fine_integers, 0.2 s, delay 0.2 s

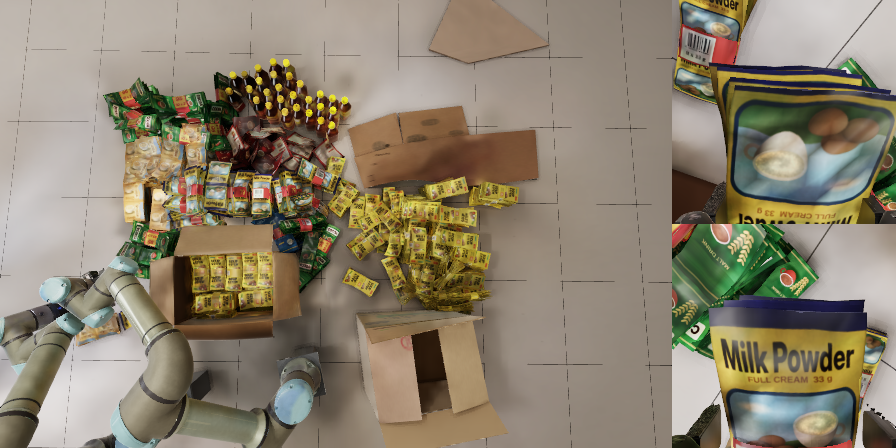R 484 406 273, -7 17 -98, -94 -34 1, 88. L 465 455 262, 16 -42 -89, 93 36 0, 77. Camera 424 -480 1550, 10 -2 -100, -21 -98 0
48363,40577,27323,-24832,17384,2359,8751,46467,45520,26226,15467,22496,-3712,7657

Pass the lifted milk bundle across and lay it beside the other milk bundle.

49442,34826,35577,-25940,15826,2604,8758,40247,45646,19147,16446,22129,-3824,3714
